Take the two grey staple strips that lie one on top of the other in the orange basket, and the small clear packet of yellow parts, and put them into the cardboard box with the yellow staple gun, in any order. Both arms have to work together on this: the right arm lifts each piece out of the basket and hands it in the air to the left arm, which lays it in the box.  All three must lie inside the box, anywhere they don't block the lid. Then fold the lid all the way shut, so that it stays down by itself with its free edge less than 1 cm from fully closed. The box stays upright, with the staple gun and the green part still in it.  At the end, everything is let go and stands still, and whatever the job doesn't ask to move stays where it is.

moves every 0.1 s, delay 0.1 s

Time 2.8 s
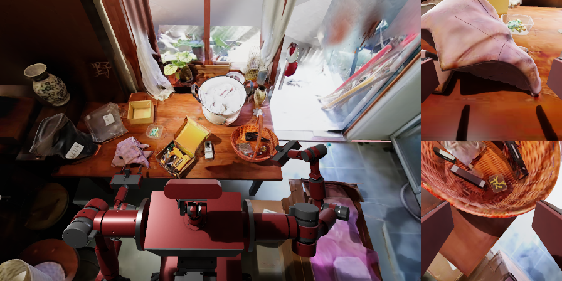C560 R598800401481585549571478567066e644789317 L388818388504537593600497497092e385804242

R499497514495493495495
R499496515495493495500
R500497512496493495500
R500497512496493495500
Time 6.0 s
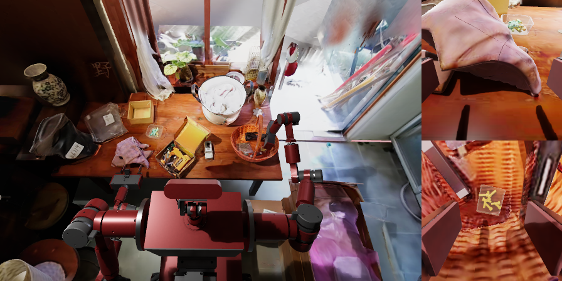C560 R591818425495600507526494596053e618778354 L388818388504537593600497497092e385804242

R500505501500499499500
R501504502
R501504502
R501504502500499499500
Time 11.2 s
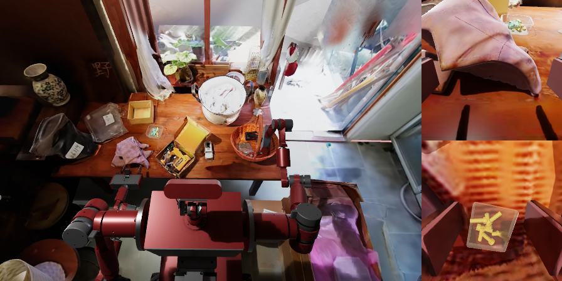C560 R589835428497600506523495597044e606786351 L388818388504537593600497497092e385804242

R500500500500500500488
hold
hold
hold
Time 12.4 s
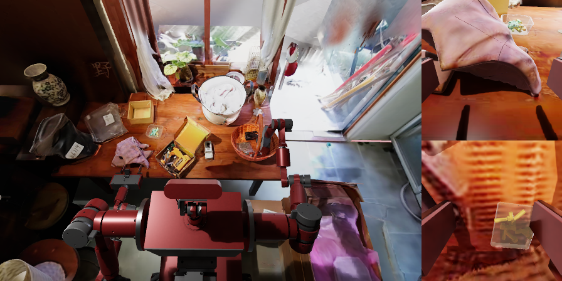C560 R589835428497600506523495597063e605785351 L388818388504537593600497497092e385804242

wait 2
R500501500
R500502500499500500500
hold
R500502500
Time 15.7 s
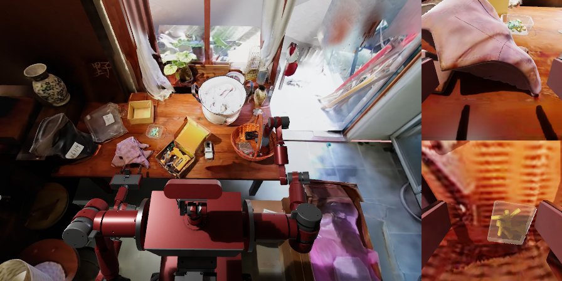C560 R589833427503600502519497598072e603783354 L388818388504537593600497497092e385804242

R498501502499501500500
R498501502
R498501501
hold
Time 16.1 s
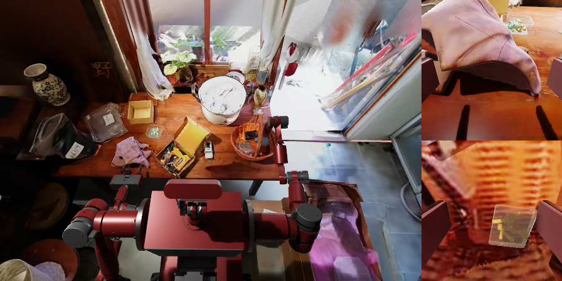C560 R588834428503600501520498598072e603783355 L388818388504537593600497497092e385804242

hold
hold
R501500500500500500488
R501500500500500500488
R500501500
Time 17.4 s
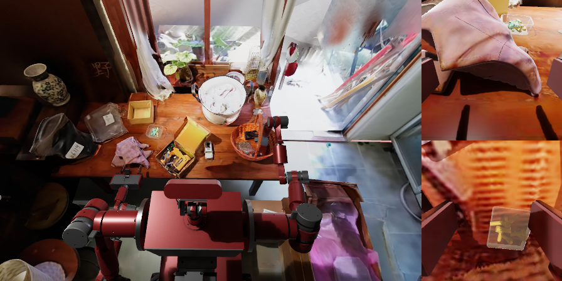C560 R588834429503600502521498598060e602783354 L388818388504537593600497497092e385804242

R500501498500500501491
R500501499500500500489
R500500499500500500491
R500500499500500500493
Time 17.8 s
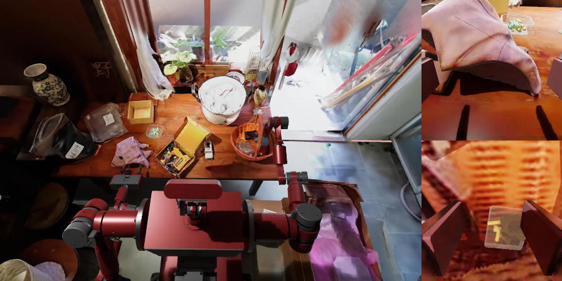C560 R588835429503600502520497598046e602784354 L388818388504537593600497497092e385804242

R500500499500500500495
hold
hold
hold
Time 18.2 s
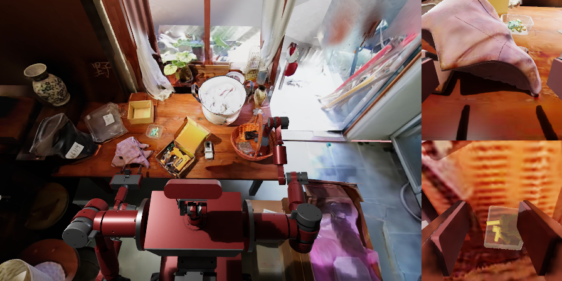C560 R588835428502600502521497598041e602784354 L388818388504537593600497497092e385804242

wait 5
R500498500
R501497500
R501498501500500500517
R500499502500501500517
R500499501500501500517
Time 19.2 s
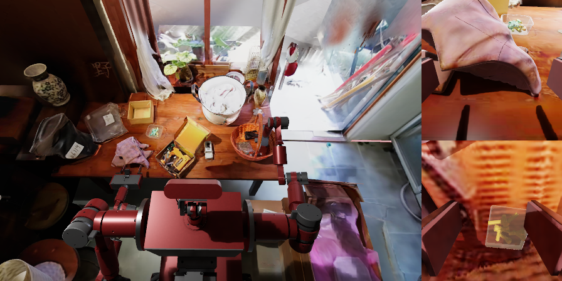C560 R588834428502600502521498598055e601784354 L388818388504537593600497497092e385804242

R500500501500500500513
hold
hold
hold
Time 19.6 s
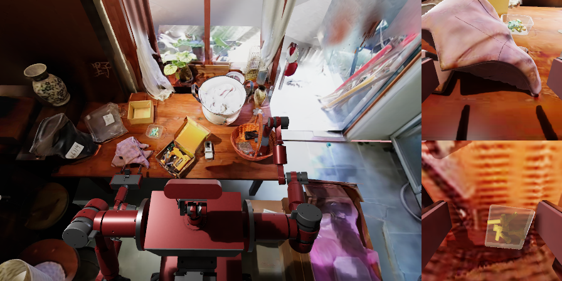C560 R588834428502600501521498598070e601784354 L388818388504537593600497497092e385804242

hold
R500501500
R500502500
R500503500
R500502500
R500502500
R500503500
R500503500
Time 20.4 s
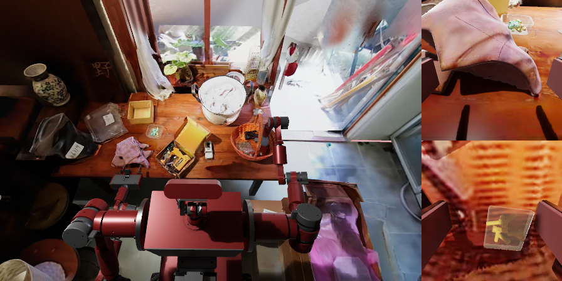C560 R588835428502600502521498598070e601784354 L388818388504537593600497497092e385804242

Re495503498
Re495502498
R500500499500500500460
R500500500500500500460
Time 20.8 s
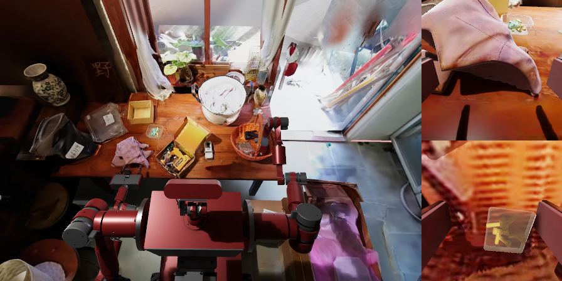C560 R588836428502600502521498598058e600784354 L388818388504537593600497497092e385804242

R500500500500500500479
R500500500500500500489
R500500500500500500490
R500500500500500500490
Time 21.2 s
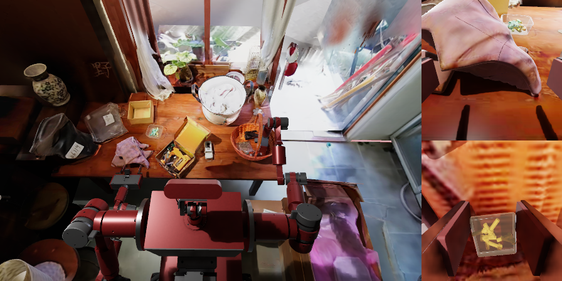C560 R588836428502600502521498598036e600784354 L388818388504537593600497497092e385804242

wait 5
R500494500
R501488499
R501489499
R500489499
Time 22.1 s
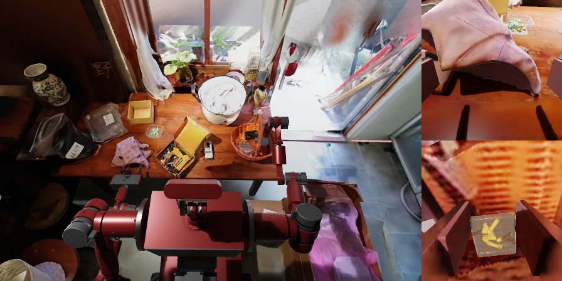C560 R588833428502600501521498598036e600784354 L388818388504537593600497497092e385804242

R500487499
R501489500
R500495500
R500499500
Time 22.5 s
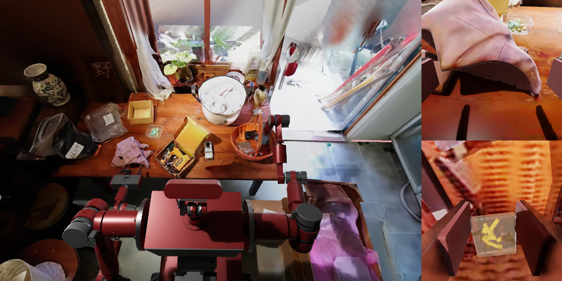C560 R588829427502600501520498598036e600783355 L388818388504537593600497497092e385804242

hold
hold
R501494499 L501496502499501499495
R502488498 L503492505499501498495
R503486499500501501490 L504490506499502497500
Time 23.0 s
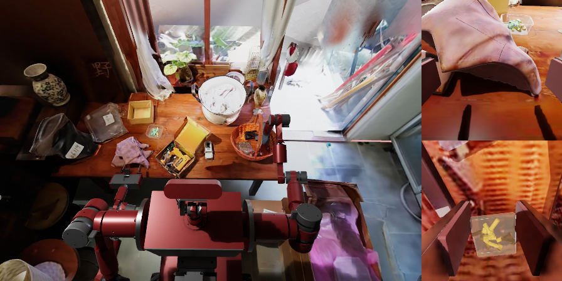C560 R588827427502600501520498598036e601782355 L388817389505538593600496497088e383805244

R503486499 L504491506499502497500
R504486498499501501490 L503491506499502498500
R503486498 L503490506499502498500
R502489499 L503492505499501498500
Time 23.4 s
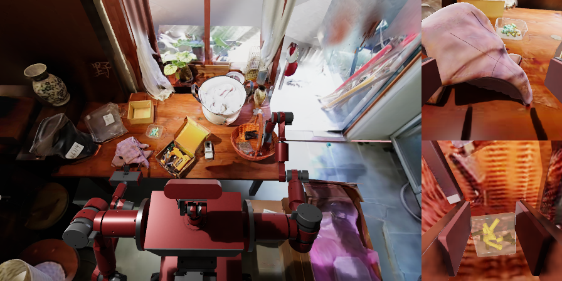C560 R590822426501600500522499598035e602780357 L389814391508539592600493494087e379807248

R502489498500501501490 L503492506499501498494
R503487497499502502490 L504491507498502497494e484504516
R503486497e497497503 L504489507498502497500e482504517
R503486497500501501490e496497503 L504489507499502497500
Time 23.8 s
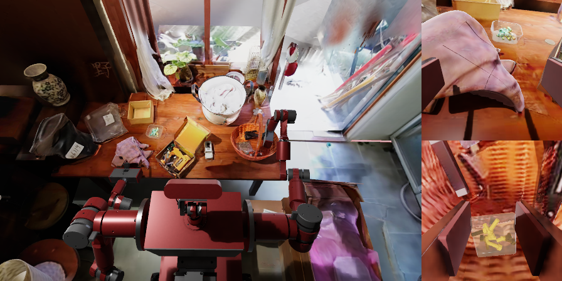C560 R591816425499600500523501597035e603779358 L391810394512541590599488492082e374809254

R503487497499502501490 L504489507499502497500
R503487498 L504490506499502498500
R502488496499502502490 L504489507499502497494
R501490494499503504490 L504489507498502497494
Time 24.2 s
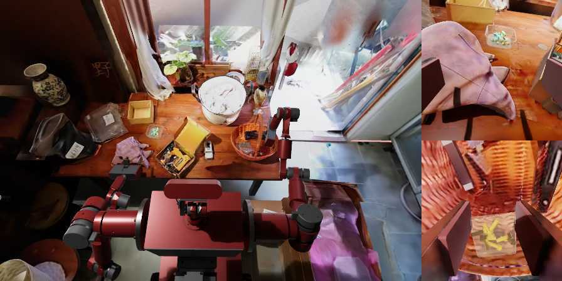C560 R592811424498600498525502597035e602777359 L393806396516542589598484490080e369810261

R502490493498504504490 L505488507498502497500
R502490493498504503490 L505488508498502496500e482500522
R502490493498504503490 L505488508498502497500e480499522
R501494496499502502490 L503493505
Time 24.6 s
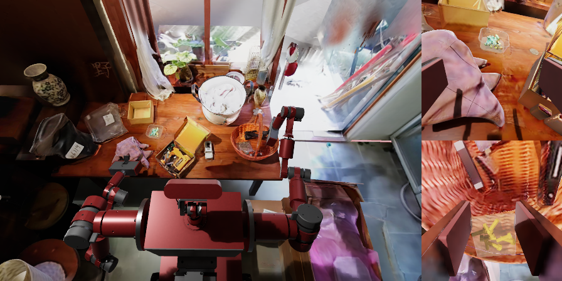C560 R592807421493600496530506595035e603776359 L395801399521544587597478488077e364811270

R501495494499503503490 L503493504499502498494
R500494490497505505490 L506491505498502496494
R501494489497506506490e496502498 L507488507499503496500
R500494489497506506490e496503498 L507488507498503496500
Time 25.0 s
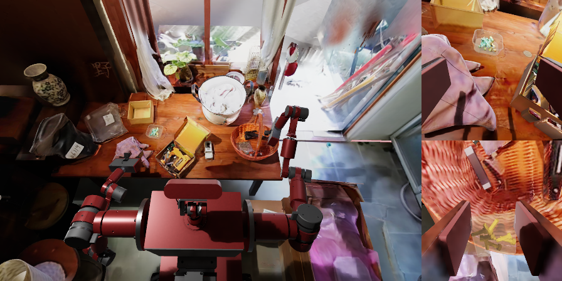C560 R593803418486599495536510593035e604776359 L397798401525545586595474485072e360810277

R500496492498504504490 L504492504499502497500
R500495492498504504490 L504493504499502497500
R500494489497506505490 L507493504498502496500
R500494487497506506490 L508491504498503496500
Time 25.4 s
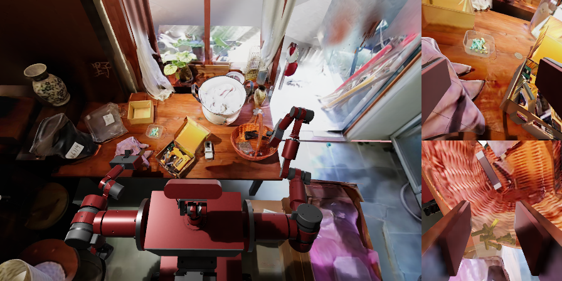C560 R592801414479597492542516589035e604777358 L400794403531546583593468483071e355810284

R501493488497506506490 L508491504497503496500e483493518
R501493488497507506490 L508492503497503495500e484493517
R500493488497507506490 L509493502498503495500
R499494487496506506490 L510494502498503496500
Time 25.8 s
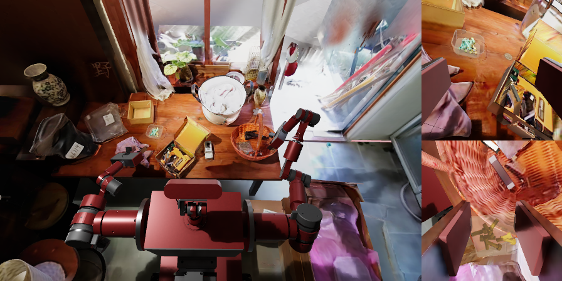C560 R592798409469595491548524584035e604778357 L404791404538547580590461480071e351808291

R499494488496506506490 L509494502498503496500
R499493489497506506490 L510495501498503495495
R498493488497507506490 L510496500497503495495
R497493488497507507490 L511496500497504495500e489494510
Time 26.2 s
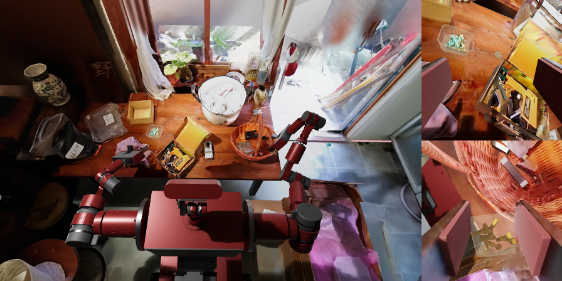C560 R592795403459591490555534576035e604780356 L409789404546547576585453478067e348806296

R497495489497505506490 L509496501498503496500e489494508
R496495489497505506490 L509496500498503496500
R495494489497507507490e502505495 L511496500497503495500
R494494489496507507490e503506494 L511496500497503494500
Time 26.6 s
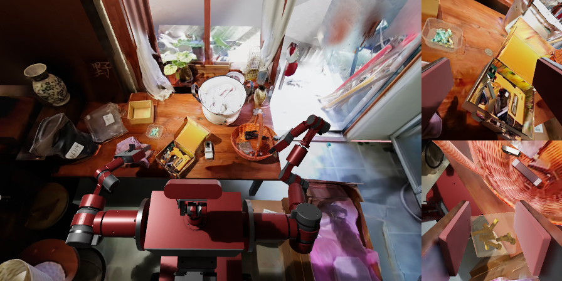C560 R590793399450586490557541571035e603781354 L412787404551547572582448476067e345804299

R495495490497505506490 L509497500498503495500
R494495491497505506490 L509497500498503496500
R492494490497506507490 L510496500497503496500
R492494490497506507490 L510496500497503495500
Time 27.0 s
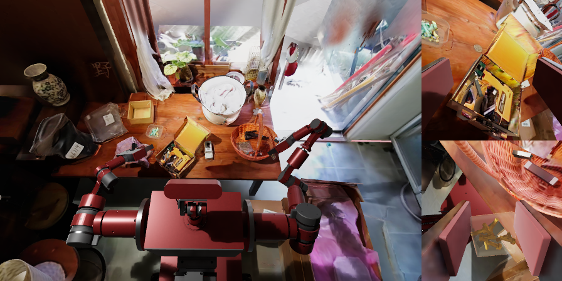C560 R588790395441580491559550563035e602783352 L417786404558546568577441474067e344803302

R493495491497505506490 L509496500498503495500
R491495491497505506490e498507494 L509496500498503495500
R490495491497505507490e498508492 L510496500497503495500
R490496491497505507490 L510496500497503496500
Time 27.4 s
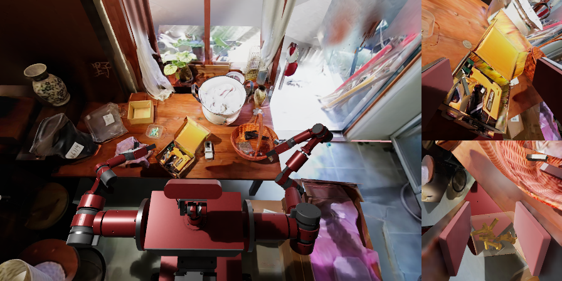C560 R584788391433574492558559556035e599786351 L421784404564544563571434474067e342802305

R489496492497505507490 L510496500498503496500
R488495492497505507490 L510497500498503495495
R489495492497505507490e494508492 L510497500497503495495
R488496492497505507490e496509491 L509496500497503496500
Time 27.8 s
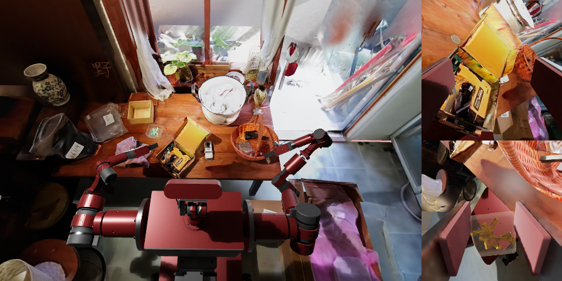C560 R579785387424565495555568547035e594788348 L426783403570541558564428473063e342801308

R489496492497505506490 L509496500498503496500
R493497495498503504490 L506497500499502497500
R492497495499503505490 L506498500498502497500
R490496493498505506490e495508490 L508497500498502496500
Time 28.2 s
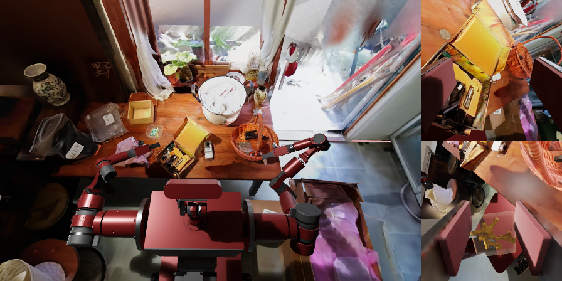C560 R576784385420560498553573543035e592790346 L428782403574540554560424474063e341800310

R488496493497505506490e496510488 L510496500498503495500
R488496493497504506490 L510496500497503495500e496496506
R492497495498503505490 L506498500498502497500
R491497496498503505490 L506498500499502497500
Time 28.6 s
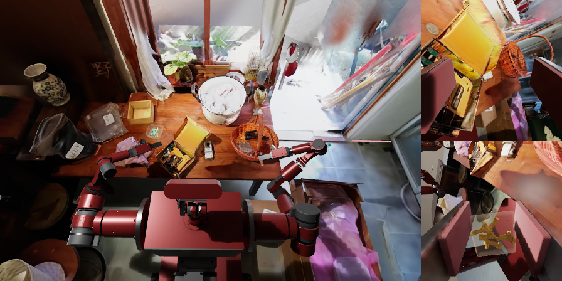C560 R571782382415553501549579536035e588793342 L432780403578537551554420474063e341799312

R488497496497504506490e498509488 L509497500498502496500
R486497495497504506490e499512485 L509497500498502496500
R488497495498504506490 L510497499498503496500
R490497496498504505490 L508498499498502497500
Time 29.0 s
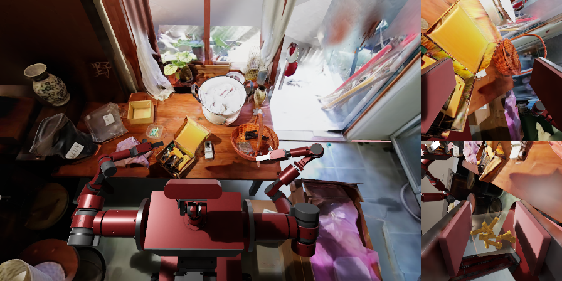C560 R566781380411545504544584530035e586796338 L435779403582534547549416475063e341799313

R488497497497503505490 L508498500498502497500
R486497498497503505490e498509487 L509498499498502497500
R486497499497503506490e501511483 L510497499498502496500
R488498498498503505490 L510498499498502496500
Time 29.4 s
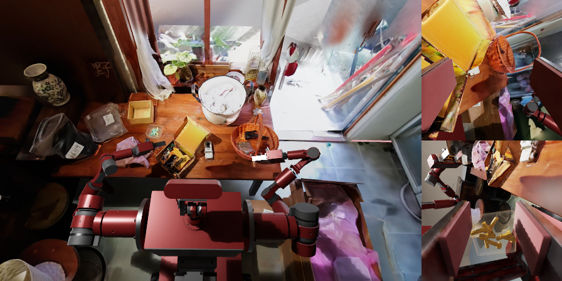C560 R561779380408538507539589525035e581799335 L439778403584531543544414476062e342799315

R486498499497503505490 L509498499498502497500
R489498499498502504490 L507498500499502498500
R489498500498502504490e499507488 L507499500499502498495
R487498500498502505490e499508486 L508499499499502497495
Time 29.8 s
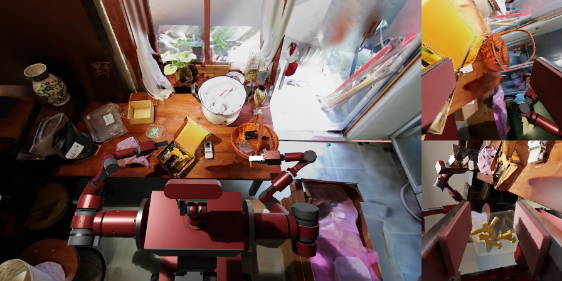C560 R556778379406532510534592520035e578801331 L442778402587529540540411477061e344799317

R487499500498502505490 L509498499499502497500
R486498501497503505490 L509499499498502497500
R485498501497502505490 L509499499498502497500
R485498500497502505490 L509499498499501497500
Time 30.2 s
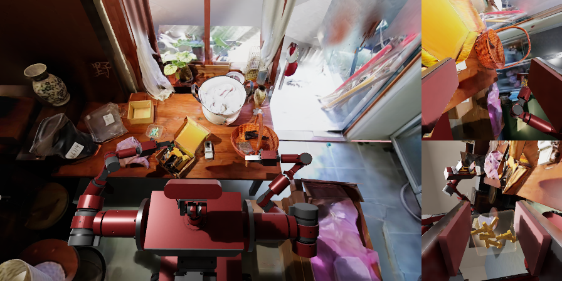C560 R550778380404526512528595516035e575803326 L446777402589526537535409478058e346800318

R490498500498502503490 L507499499
R490499501499502503490e494503492 L507499499499501498500
R488499502498502504490e492503491 L509499499498502498500
R486499501497501504490 L510499499498502497500
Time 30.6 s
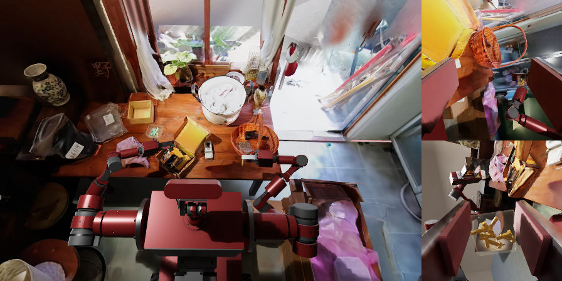C560 R546777381403521515523597513035e570803323 L449777401591524535532408479058e348801318

R485498502498501504490 L510499499499502497500
R486498502498502505490 L510499498499502497500
R486498502497502505490 L510499498499502497500
R488499502498502503490 L508499499
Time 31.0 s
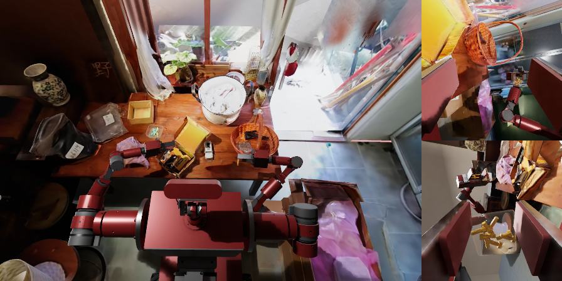C560 R540776381402515516516598509035e564803321 L453777401593521532528406480058e350802319

R488499503499502503490 L508500499499501498500
R487499504498501503490 L509500498498501498500
R487499504498501503490 L510500498498501498500
R487499504499501502490 L510499498499502498500
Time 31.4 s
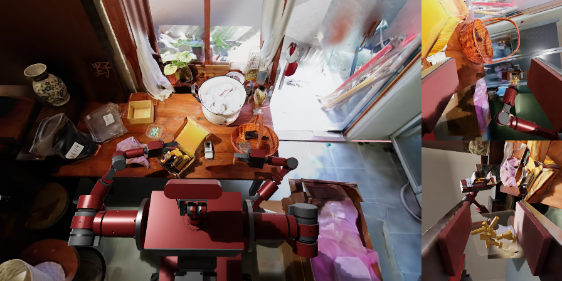C560 R535776383402511519512599507036e559803318 L457776400594518530524405482058e353803320

R486499505499501502490 L510499498499502497500
R486499505498502503490 L511500499499501497500
R487499504498502503490 L511500499499501498500
R487499505 L510499498499502498500
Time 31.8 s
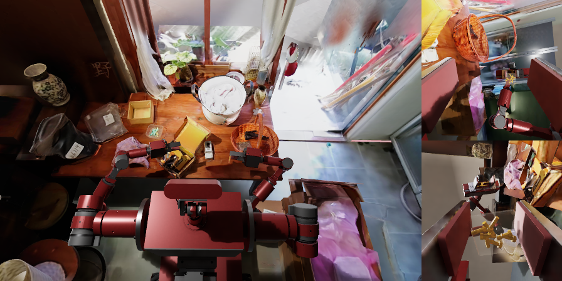C560 R529775385402508521509600504036e554802316 L461776399595515528521404483058e356804321

R487500506499500501490 L510500498499502498500
R487500507499501502490 L510500498499501498500
R488499507 L510500498499501497500
R487500507 L509500498498502497500
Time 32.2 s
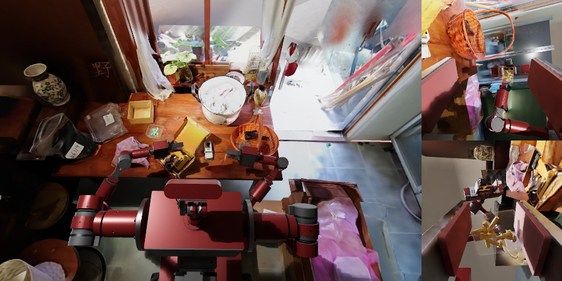C560 R523775388403505522506600503036e550801315 L466776398596512525517403484058e359805321

R487500507499501501490 L509500498498502498500
R488499507 L510499499
R490499505 L508499499499501498500
R490500505500500501490 L508500498
